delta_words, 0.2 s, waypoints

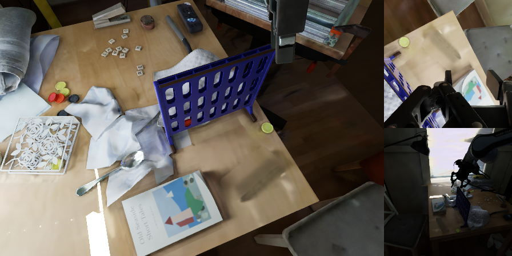R 123 201 231, 23 90 -37, -17 -33 -93, 50. Camera 535, 0 88 47, 100 0 0

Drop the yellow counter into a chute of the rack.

R right 32 down 5 near 15 tipaway 7 ccw 7 tipleft 14 open 1
